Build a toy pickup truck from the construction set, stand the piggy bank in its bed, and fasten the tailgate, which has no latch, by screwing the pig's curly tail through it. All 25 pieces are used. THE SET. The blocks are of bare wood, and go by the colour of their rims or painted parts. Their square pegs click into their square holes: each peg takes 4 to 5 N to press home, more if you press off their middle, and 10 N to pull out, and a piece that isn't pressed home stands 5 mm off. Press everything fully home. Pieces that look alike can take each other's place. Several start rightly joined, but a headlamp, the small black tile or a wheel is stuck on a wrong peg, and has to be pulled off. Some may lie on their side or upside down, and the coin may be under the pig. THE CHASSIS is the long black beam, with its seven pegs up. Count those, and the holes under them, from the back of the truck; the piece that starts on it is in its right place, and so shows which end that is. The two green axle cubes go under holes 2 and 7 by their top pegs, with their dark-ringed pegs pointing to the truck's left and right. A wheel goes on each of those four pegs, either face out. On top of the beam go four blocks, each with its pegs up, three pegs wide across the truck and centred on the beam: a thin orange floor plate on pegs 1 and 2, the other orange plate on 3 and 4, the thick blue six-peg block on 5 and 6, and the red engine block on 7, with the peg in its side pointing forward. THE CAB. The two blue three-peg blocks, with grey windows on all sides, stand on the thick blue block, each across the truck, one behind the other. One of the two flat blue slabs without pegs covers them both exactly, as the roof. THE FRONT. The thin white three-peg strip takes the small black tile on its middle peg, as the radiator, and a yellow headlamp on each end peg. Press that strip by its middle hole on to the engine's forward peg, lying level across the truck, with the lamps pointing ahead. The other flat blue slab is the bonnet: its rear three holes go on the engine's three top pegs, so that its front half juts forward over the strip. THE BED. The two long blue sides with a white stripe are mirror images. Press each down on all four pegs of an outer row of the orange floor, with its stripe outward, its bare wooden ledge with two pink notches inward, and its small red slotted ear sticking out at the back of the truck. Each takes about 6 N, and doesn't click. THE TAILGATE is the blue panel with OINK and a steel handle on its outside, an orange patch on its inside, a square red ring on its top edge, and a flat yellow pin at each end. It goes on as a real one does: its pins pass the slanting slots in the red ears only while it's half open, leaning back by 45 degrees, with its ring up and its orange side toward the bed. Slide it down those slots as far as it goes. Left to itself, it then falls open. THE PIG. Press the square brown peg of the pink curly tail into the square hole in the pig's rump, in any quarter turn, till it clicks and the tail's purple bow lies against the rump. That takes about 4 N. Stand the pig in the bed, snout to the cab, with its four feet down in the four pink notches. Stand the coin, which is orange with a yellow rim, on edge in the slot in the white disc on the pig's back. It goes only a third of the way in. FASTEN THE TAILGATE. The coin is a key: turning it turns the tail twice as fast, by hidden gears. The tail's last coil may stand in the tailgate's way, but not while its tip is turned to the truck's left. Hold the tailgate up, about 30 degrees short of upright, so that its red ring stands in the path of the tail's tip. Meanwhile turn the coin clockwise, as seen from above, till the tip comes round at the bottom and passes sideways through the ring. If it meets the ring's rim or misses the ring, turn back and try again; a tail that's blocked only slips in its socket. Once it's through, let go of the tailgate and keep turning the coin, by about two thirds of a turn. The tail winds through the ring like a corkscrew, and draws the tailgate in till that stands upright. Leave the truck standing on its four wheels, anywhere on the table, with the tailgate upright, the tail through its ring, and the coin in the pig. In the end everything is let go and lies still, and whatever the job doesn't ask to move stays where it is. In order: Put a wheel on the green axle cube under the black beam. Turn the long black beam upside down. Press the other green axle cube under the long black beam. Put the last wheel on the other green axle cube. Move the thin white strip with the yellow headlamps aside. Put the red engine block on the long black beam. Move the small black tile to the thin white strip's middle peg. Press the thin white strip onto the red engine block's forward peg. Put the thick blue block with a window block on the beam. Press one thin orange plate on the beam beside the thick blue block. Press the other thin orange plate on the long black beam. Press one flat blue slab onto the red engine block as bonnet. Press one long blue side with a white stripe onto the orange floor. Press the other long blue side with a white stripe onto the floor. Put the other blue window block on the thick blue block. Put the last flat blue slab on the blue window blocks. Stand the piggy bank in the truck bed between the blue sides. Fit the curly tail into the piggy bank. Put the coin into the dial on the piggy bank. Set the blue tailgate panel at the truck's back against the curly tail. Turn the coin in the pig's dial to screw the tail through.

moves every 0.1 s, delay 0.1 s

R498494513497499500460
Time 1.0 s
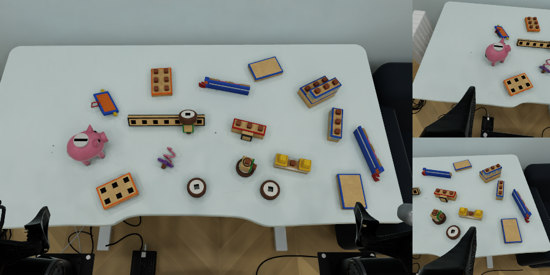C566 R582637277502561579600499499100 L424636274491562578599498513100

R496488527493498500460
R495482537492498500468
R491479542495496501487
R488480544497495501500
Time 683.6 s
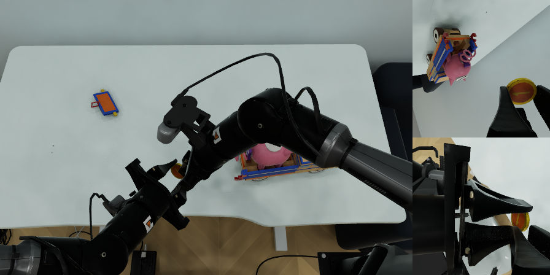C566 R495640294446583490543538582014 L491644299540558571436461567033

R503499506489504517500 L489509502498496502490
R503499506488504517500 L489509502498496502490
R502499505492503512500 L489510501498496502490
R502499503496502506500 L489510501498496502490
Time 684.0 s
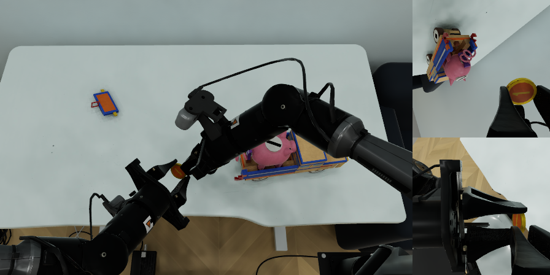C566 R496639296431570483539555574014 L491644299540558571436462567033

R502501501 L489509502498496502490
R503503500 L489509502498496502490
R503503500 L489510502498496502490
R503503500 L489510501498496502490
R503503501 L489509501498496502490
R503503501 L489509502498496502490
R503503500 L489509502498497502490
R503503501 L489509502498496502490
R503503501 L489510501498497502490
R503503500 L490510501498497503490
R503503501 L489510501498497503490
R503503501 L490510501498497502490
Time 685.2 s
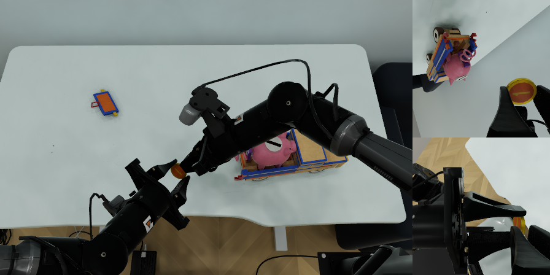C566 R495638296430569483538556573014 L491644299540558571436461567033

R503503501 L490510501498497502490
R503503501 L490510501498496502490
R503503501 L490510501498497502490
R503503500 L489510501498496502490
R502502500 L489510501498496502490
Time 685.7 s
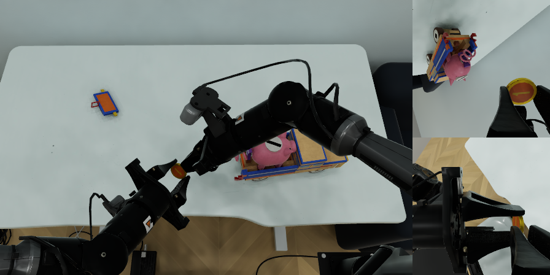C566 R496639296430569483538556573014 L491644299540558571436461567033

L489510501498496502490
L489510502498496502490
L489510502498496502490
L489510501498496502490
L489510501498496502490
L489510502498496502490
R498504499 L489510502498496502490
R497507499500499499500 L489510502498496502490
R494509498 L489510501498496503490
R493509498 L489510501498497503490
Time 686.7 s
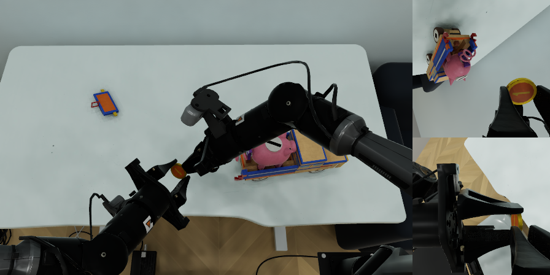C566 R496641296431570482539557572014 L491644299539558571436462567033

R492508498 L490509501499497502490
R491507499 L490508502499497502490
R491506500 L491508501499497502490
R491506499 L491507502499497502490
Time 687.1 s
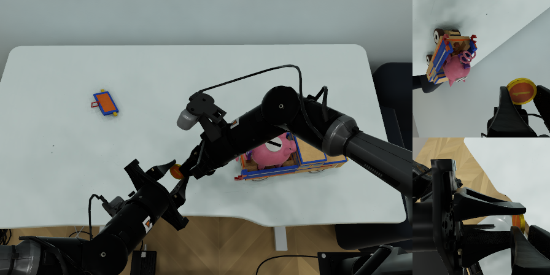C566 R494643295431570481538557572014 L491644298539559571436462567033

R493505499 L491507502499498502490
R495504500 L491507502499498503490
R496502501 L492507501499498503490
R497501501 L492507501499498502490
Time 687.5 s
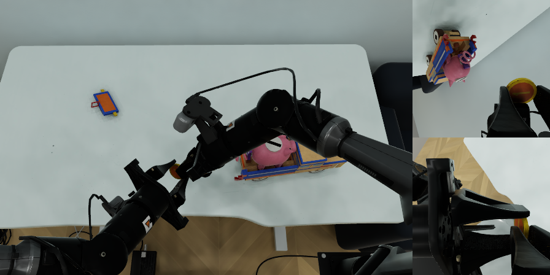C566 R493644295431570481538557572014 L491645299539559571436462567033

R497500500 L492507501499498502490
R497500500 L492507500499498502490
R497500500 L492507500499498502490
R497500501 L492507501499497502490
R498500501 L492507501499497502490
R498500501 L492507502499497502490
R498500501 L492507502499497502490
R497500500 L492507501499497502490
R497500500 L492507501499497502490
R498500500 L492507502499497502490
L492507502499497502490
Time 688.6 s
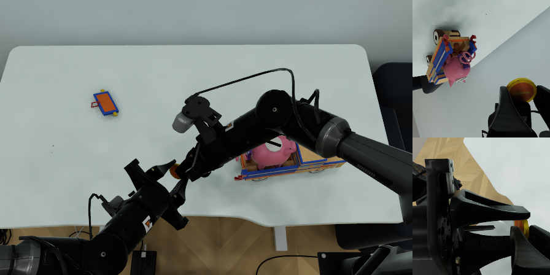C566 R493644295431570481538557573014 L491645299539559571436462567033

L492507502499497502490
L492507501499497502490
L492507501499497502490
L492507501499497501490
L492506502499497502490
L493506502499498502490
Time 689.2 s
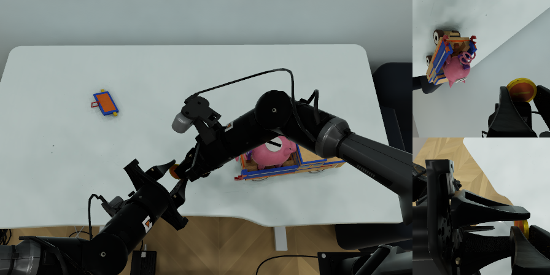C566 R492645295431570482538557573014 L490645298539559571436462567033

L493505502
L494505501
L494505500
L494505500
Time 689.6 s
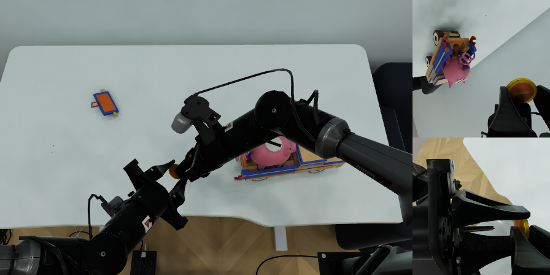C566 R492645295431570482538556573014 L490645299538559571436462566033

L494505500
R498501500 L494505501
R497503500 L494505501
R496504500 L495504500
R496505501 L496504500
R497504501 L496503500
R498503501 L496503501
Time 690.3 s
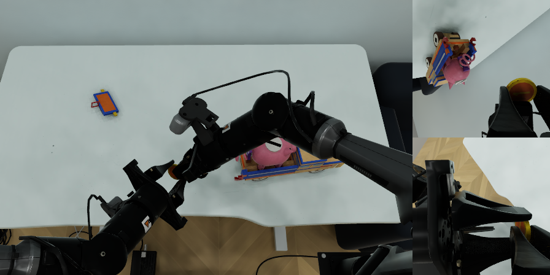C566 R491646295431570482539557573014 L490645299538560571436462566033

L496503501
L496503501
L496503500
L496503500
L497503500
L497502501
L497502501
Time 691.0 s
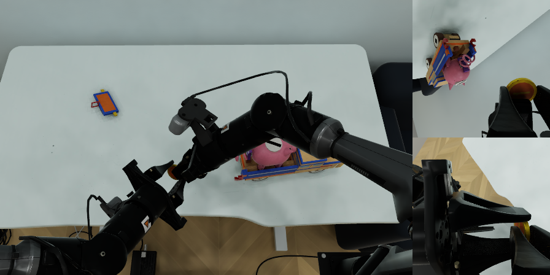C566 R491646295431570482538557573013 L489646299537560571436461566033

L497502501
L497502500
L497502500
L497502500
L497502501
L497502501
L498501501
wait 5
R498500500
R497502500
R496503499
R496504500
R497503500
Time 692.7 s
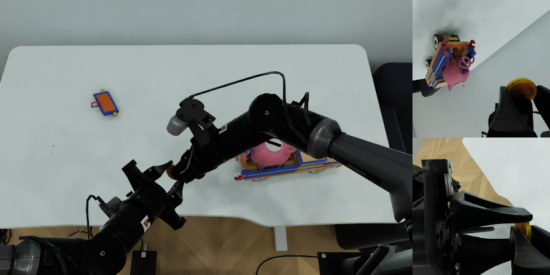C566 R490647295431570482538557573013 L489646299537560571436461566033

hold
hold
hold
hold
R500499500499500500486
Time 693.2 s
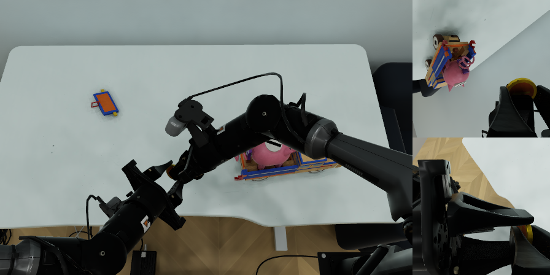C566 R489648295431570482538557573013 L489646299537560571436461566033

R500499500499500500486
hold
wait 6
L500500499500500500514
L500500499500500500512
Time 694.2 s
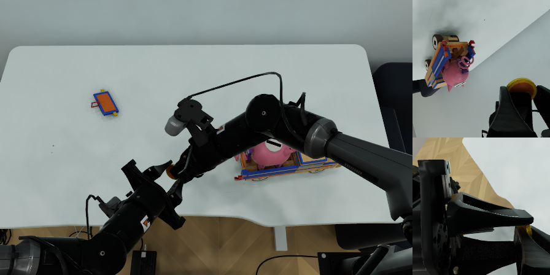C566 R489647295431570482538556573004 L489646299537560571436461566034

L500500500500500500510
hold
hold
hold
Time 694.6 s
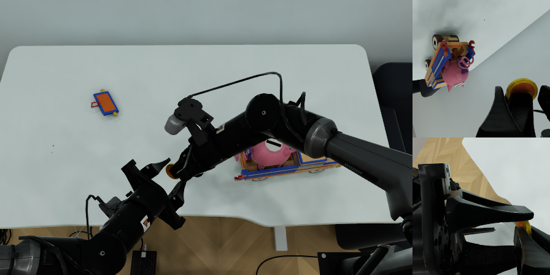C566 R489647295431570482539557572004 L489646299537560571435461566044

hold
hold
hold
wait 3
R512497506504497496496 L495493491
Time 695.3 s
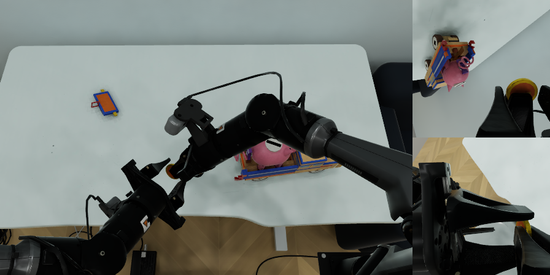C566 R489647295431570482539557573004 L489646299537560571435461566044

R524492513507494492496 L490486481
R535496519510493488496 L486482476
R540501523511494486496 L485481475
R531503517509496489496 L489486482
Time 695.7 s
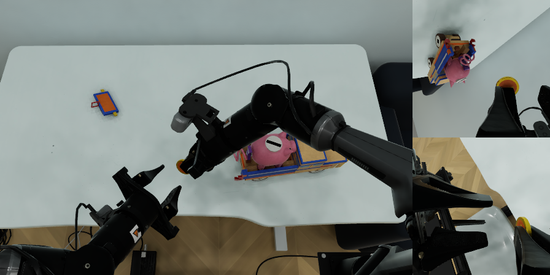C566 R496647299438577482537549579004 L486642293537560571436461566044

R531506517508496488496 L495491490
R534506518509496488496 L500495496
R531505517508497489496 L503496498
R534505519508497488496 L503496498
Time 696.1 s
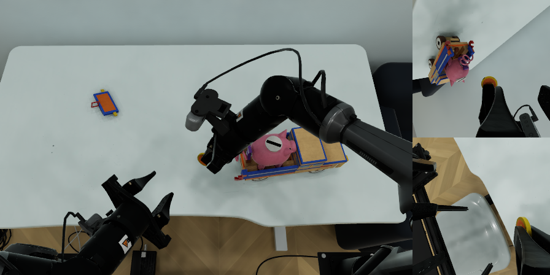C566 R506650303450585485538537585004 L483640290535560572436460565044

R537505520508496487496 L503496498
R534504519508497488496 L503496499
R537504519508497488496 L503496499
R539504519508496487496 L503496499
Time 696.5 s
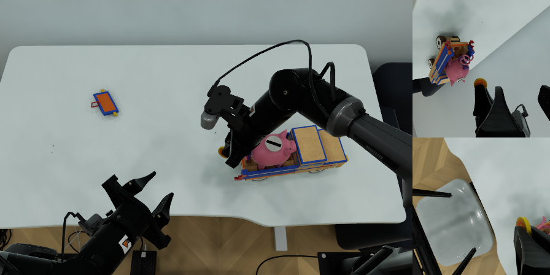C566 R518653309464593490538525589004 L483640290535560572436460565044

R537503518507496488496 L503496499
R539503519507497487496 L503496499
R539503518507497487496 L503496499
R537503518506498487496 L502497499
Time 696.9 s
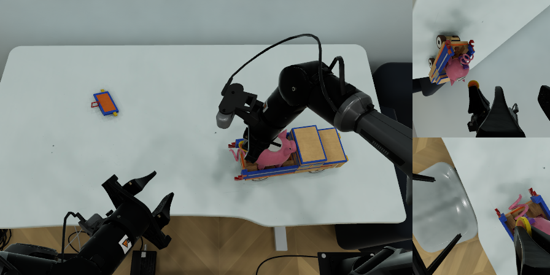C566 R528654313476597493537516592004 L483640290536560572436460565044

R527501513505498491496 L502498499
R522503511504499492496
R519505510504499493496
R519506509503499494496
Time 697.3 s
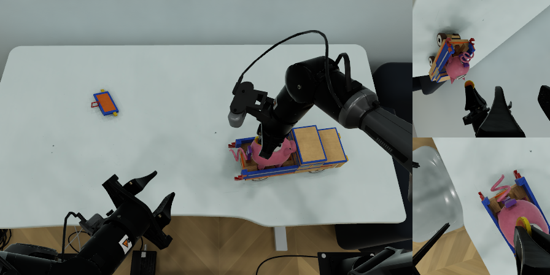C566 R536655316485599496536509593004 L484639290536560571435461565044

R518507508502499494496
R516507506502500495496
R514507505501500495496
R513507505501500495496
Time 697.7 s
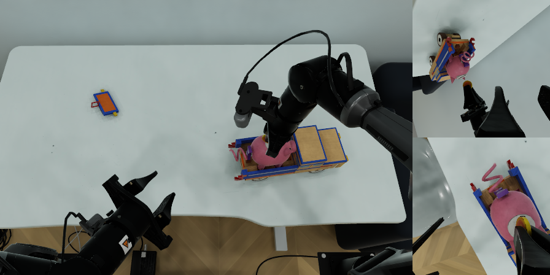C566 R541657318491600498535505594004 L484639290536560571435461566044

R512507506502500496496
R512507506502500496496
R510506505502500497496
R507504505
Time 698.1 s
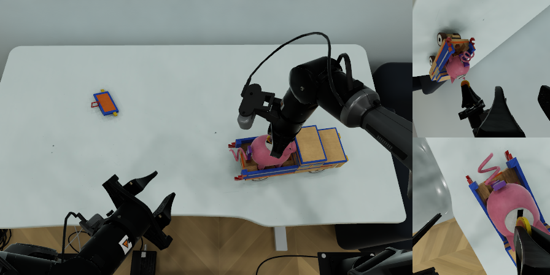C566 R544658318494600498534504594004 L484639290536560571435461566044

R504503505
R503502505
R503502505
R503502505
R503502505
R503502505
